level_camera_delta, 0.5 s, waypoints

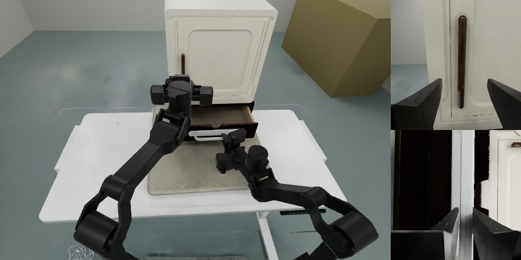R 124 579 534, -44 3 90, -2 -100 2, 11. L -29 387 597, 0 -1 100, 100 0 0, 49. Camera 778, 2 71 70, 100 -3 0

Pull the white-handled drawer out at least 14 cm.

R502501478500500500489 L503501499500500500501
